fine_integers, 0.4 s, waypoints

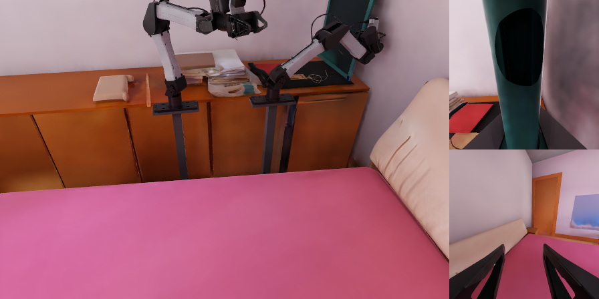R 321 56 645, 89 41 17, 42 -91 -1, 59. L -262 741 417, -99 -4 10, -5 100 -8, 16. Camera 1296 -175 926, -79 10 -61, 14 99 -1
32144,5603,64540,-17945,-3856,-21194,5916,-26243,74074,41737,-303,-14711,977,1642

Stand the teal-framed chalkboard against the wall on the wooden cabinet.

32144,5604,64534,-17958,-3855,-21190,5996,-26230,76511,40591,-2747,-14240,2069,0
